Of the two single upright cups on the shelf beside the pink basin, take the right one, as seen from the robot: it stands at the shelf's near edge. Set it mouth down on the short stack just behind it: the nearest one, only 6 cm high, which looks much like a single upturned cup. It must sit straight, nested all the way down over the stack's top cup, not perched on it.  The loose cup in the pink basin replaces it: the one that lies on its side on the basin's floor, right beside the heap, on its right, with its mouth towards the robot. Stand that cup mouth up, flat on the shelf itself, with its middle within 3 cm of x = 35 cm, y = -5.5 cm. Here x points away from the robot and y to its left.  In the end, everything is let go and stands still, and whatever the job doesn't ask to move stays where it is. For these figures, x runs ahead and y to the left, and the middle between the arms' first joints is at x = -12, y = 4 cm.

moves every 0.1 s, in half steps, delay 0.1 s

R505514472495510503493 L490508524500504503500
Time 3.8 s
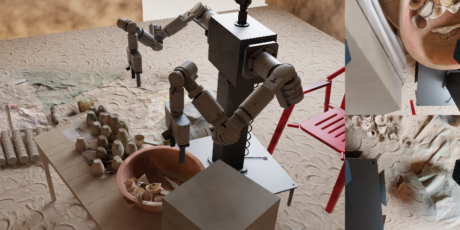C534 R451775734501600498467502595093e483738775 L507743539501600499467501594094e551708524

R514530439489518505493 L474514547500508503500
R522546402481528508482 L459524582499514506500e477498526
R526558380478536510484e542552469 L447530605500518510500e471498535
R530562372476538512478e550552467 L444534612500520510500
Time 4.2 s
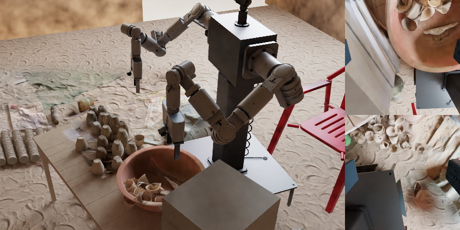C534 R455785714492599486492513599072e490747769 L498748556497600499478500598094e546709531

R528562373478538513483 L444534615499518508500
R526564380478534510477 L445532617500520510500
R527566381480532509482 L444534615500520510500
R517570405487520506489 L442540613500522510500
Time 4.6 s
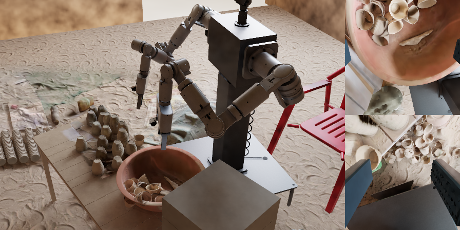C534 R458797693480595477515526595048e500756762 L488755577491600500490499599094e540712542

R509574428492508503494e540520477 L444544612498524511500
R502568450497504502495e522510490 L445554607498528514485e484534579
R503560462 L446562604499532516485e494542575
R504532475 L450576596500536517473
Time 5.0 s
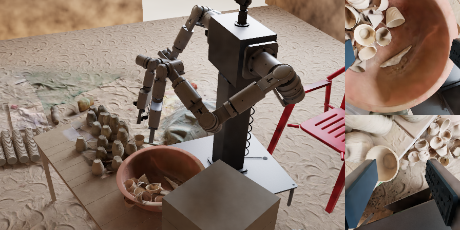C534 R458812683477594476519528594043e508760757 L477767600482598502511500599082e536717557

R505506489 L450582586498540518478
R505498494 L461568563498530514478
R504498492 L472548544500520510487e514540537
R504498492 L484520523500512507494e511530526
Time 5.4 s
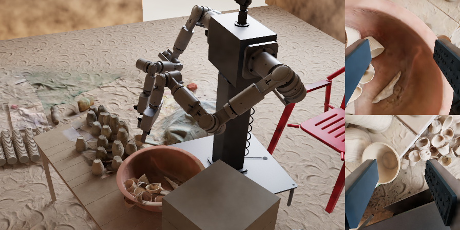C534 R458814682477594476519528594042e509761756 L469782615473596507535503594053e537724565

R505498494e495498506 L496506508
R502500496 L497498500
L497498500
L496496501
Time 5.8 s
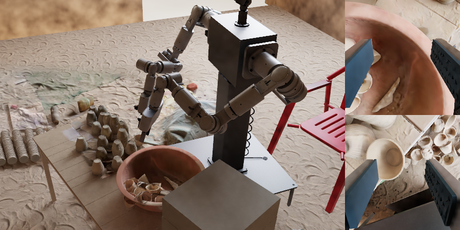C534 R459813680478594475518529594042e509761756 L469782615473596508536503593052e538727567

L496496501
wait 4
R500528493500500500489
R500558486500500500489
R501560487499500498489
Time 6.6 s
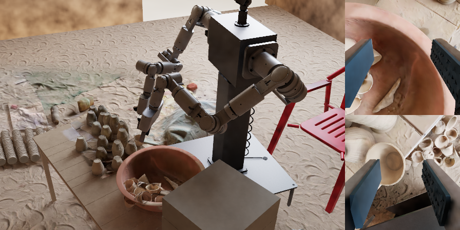C534 R458819680477594475518529594034e509761756 L468782615473596507536503593052e538727567

R498546487499500498492
R495540489500500500492
R493534490500500500495
R495520493
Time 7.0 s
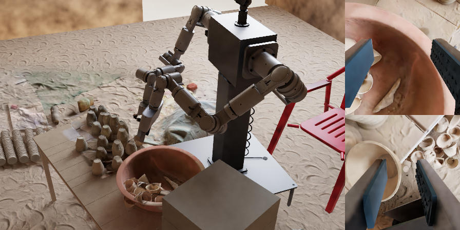C534 R457829678478594475519529594025e512762754 L468782615473596507536503593052e538727567

R498504497
hold
hold
hold
R500502500500500500476
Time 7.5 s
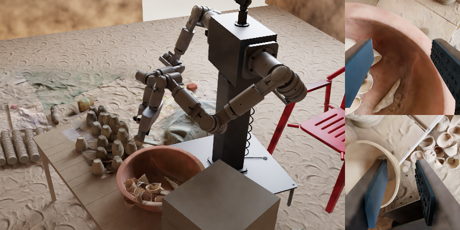C534 R457829677478594475519529594019e512762754 L468782615473596507536503593052e538727567

R502502499500500500476
R500500500500500500487
hold
R513484498
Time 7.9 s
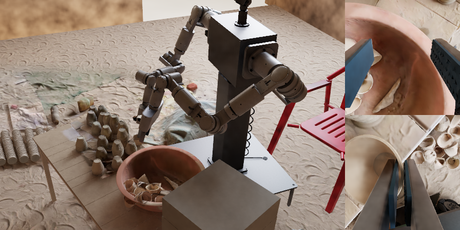C534 R457829677478594475519529594004e512762753 L468782615473596507536503593052e538727567

R527466496
R532478468
R531494439
R520506435
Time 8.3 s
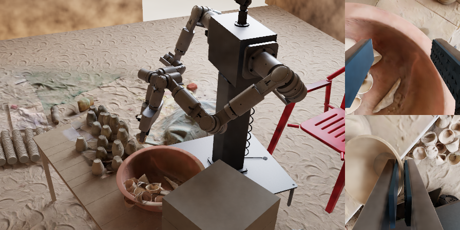C534 R463825671478594476518529594004e513762750 L468782615473596507536503593052e538727567

R507512444
R500518468
R496518488
R499512498
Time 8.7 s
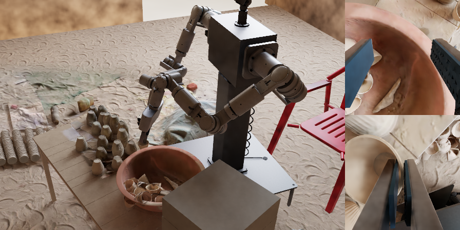C534 R464828663478594475519529594004e515761742 L468782615473596507536503593052e538727567

hold
hold
hold
R499500498500500500521
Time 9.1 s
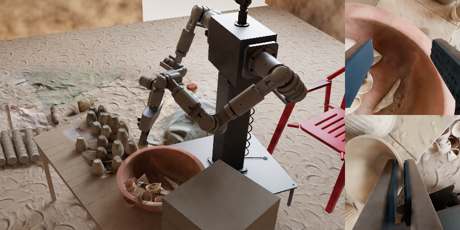C534 R464829663478594475519529594008e515761742 L468782615473596507536503593052e538727567

R500498500500500500521
R506470508500500500513
R511444516 Le505512514
R505432535484506487506 Le506514515
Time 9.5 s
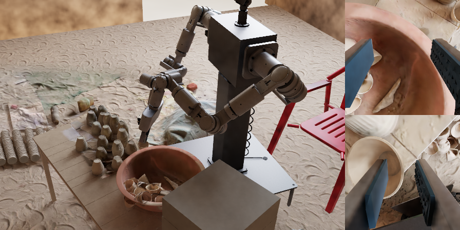C534 R465823664478594475518529594024e514761746 L468782615472596507535503593052e538727567

R498426553469512473506
R487430562459514463511
R479438571452518455509
R477438575450520452512 L505512521499512506500
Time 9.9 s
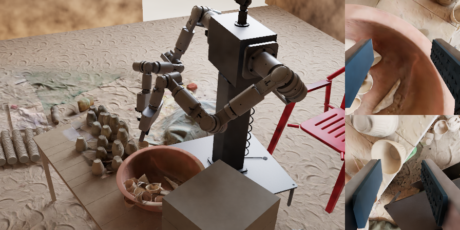C534 R462807676497586448538549579038e511762760 L468782615472596507535503593052e540729568

R480438573450520452509 L511526544500526510500
R476438568451520454512 L518540568499540516500e531554517
R479438564451518454509 L520548581498548521500e542566525
R483440553450518452514 L523552586499548520500
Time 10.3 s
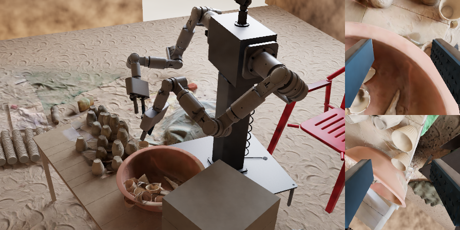C534 R458794690514558420566555551055e510762772 L471790628464592515559510580052e544737570

R485442545450520452510 L523550589499548520500
R489446530451520454516 L521554586498550521500e543552524
R492450520449520455512 L518558582498550521500e548554530
R494454516448520453517 L510564564500540517493
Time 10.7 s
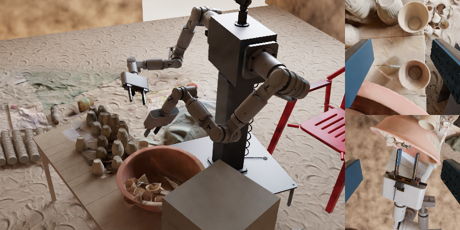C534 R455781698513514402591538518081e511763772 L475802648458586531584523549050e553747574

R497454509450518452512 L499568544499530513493
R498464504462514466510 L495564528500522510492e530528525
R498476501475510478505 L492552520500516507494e529526528
R500488500486504488500 L496530508500506503500
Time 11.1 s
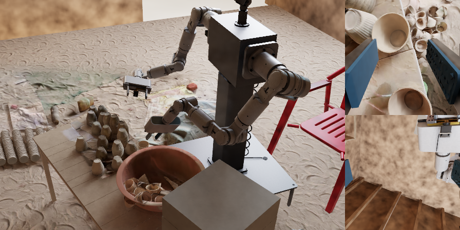C534 R455775699504488401598519502094e514765768 L475815654458583536589529536042e557752577

L498506501
hold
hold
hold
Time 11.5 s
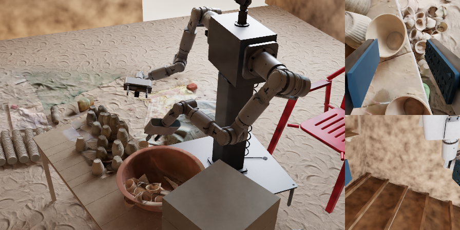C534 R455775699504486401599517501094e514765767 L474816654458583536589530535041e559753579

L491526511506502501489
L482550523511504505489
L482552523509502503490e516510537
L483542521506502501493e512506548
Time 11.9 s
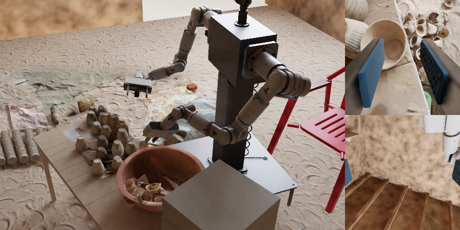C534 R455775699504486401599517501094e514765767 L471824656457580541589529535029e559753582

L484532523503500500493
L484530519500500500495
L491516511
L498500504
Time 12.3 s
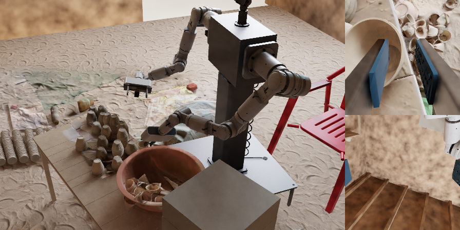C534 R455775699504486401598517501094e514765767 L469829661457580542589529535023e559753588

hold
hold
hold
hold
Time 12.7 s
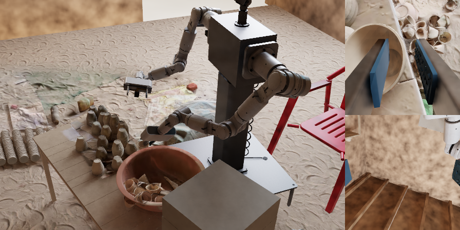C534 R455775699504486401598517501094e514765767 L469829661457579543589529535023e559752589

L500502500500500500478
L500500500500500500478
L500500500500500500488
L500500500500500500495
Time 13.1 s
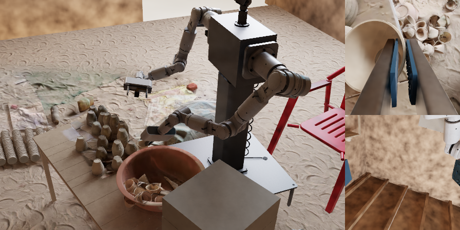C534 R455775699504486401598517501094e514765767 L468829661457580543589529535006e559753588

L500468500500500500495
L500438497500500500495e508506494
L499410498504496499495e504504492
L498394501508492497495
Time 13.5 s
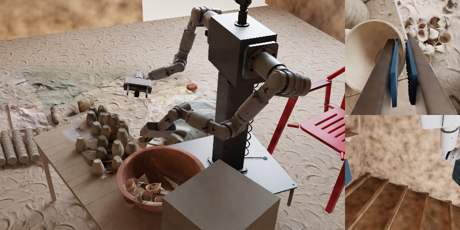C534 R455775699504486401598517501094e514765767 L469814661457579543589528537006e560753587

L492392510524482493495
L485394517538472488495
L483408521544468486495
L484422523545466488495e507506493
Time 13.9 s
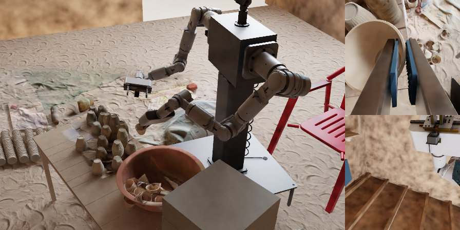C534 R455775699504486401598517501094e514765767 L466795663454571553582511557006e560754587

L484428523546464485495e508508487
L484432523546466485495
R501498487500502500495 L483430524547464487495
R502496472501502502495 L484432523547464487495e523514523
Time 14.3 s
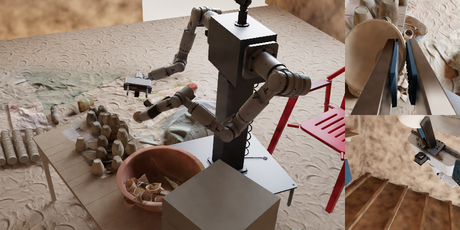C534 R455774698504486401598518501092e515766766 L462780669445557561562479576006e564756589

R503494466500502503490 L484432523546466485495e513508505
R503496466498504501492 L483434521544466486495
R503496466500504500490 L487450516533474492495
R503496466501502502492 L492464513523482494495e500502497
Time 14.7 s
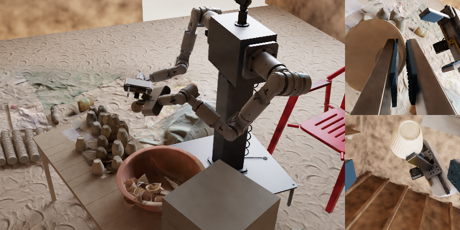C534 R456773690501485401598520498080e518767762 L458766674433542562537447576006e567758592

R502498482 L496484505509492496495e494498492
R502500496
hold
hold
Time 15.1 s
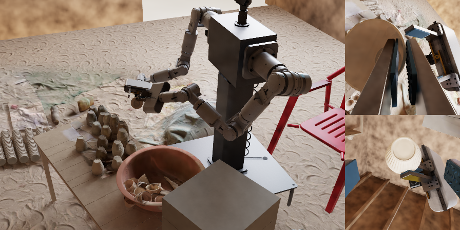C534 R456773689501486401598520498078e519767759 L458764674432541561535445576006e567758593

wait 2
R501498470497500500493
R503494442494500499494
R504492432493500500491
R504492432493498500493
R503494449494498499490
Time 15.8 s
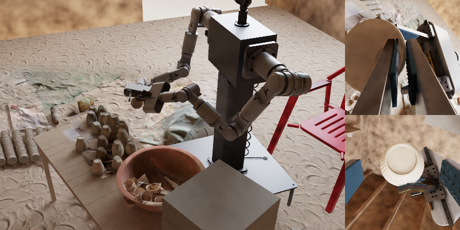C534 R457772676501481402598519498068e520767753 L458764674432541561535445576006e567758593

R502494467498500501492
R500496483500500500470
R501498494500500500472
R499500498500500500482
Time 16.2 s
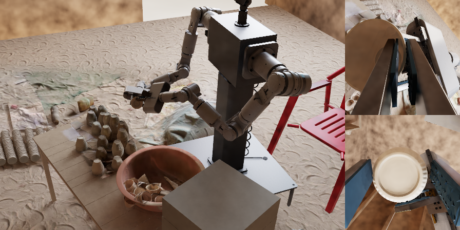C534 R457771671501481402598519498049e519766750 L458764674432541561535445576006e567758593

R500500500500500500486
R500500500500500500487
R500500500500500500487
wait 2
L500500500501500502521
L500500500500500500521
L519488482500500500514e496506463
